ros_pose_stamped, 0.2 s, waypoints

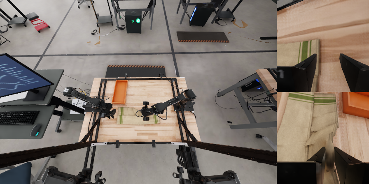R -79 -28 123, 19 62 -76, 97 0 24, 12. L -134 286 67, -56 -33 -76, 0 92 -40, 35. Camera -288 -9 1029, 42 1 -91, -1 -100 -2
right_pose: {position: {x: -0.0793, y: -0.0281, z: 0.1231}, orientation: {x: -0.635, y: -0.691, z: -0.311, w: 0.149}}
right_gripper: {position: 0.0119}
left_pose: {position: {x: -0.1345, y: 0.2864, z: 0.0667}, orientation: {x: -0.059, y: -0.937, z: 0.195, w: 0.285}}
left_gripper: {position: 0.0355}

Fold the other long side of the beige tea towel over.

right_pose: {position: {x: -0.0945, y: -0.0277, z: 0.1250}, orientation: {x: -0.628, y: -0.694, z: -0.324, w: 0.135}}
right_gripper: {position: 0.0052}
left_pose: {position: {x: -0.1346, y: 0.2866, z: 0.0667}, orientation: {x: -0.062, y: -0.936, z: 0.196, w: 0.285}}
left_gripper: {position: 0.0362}
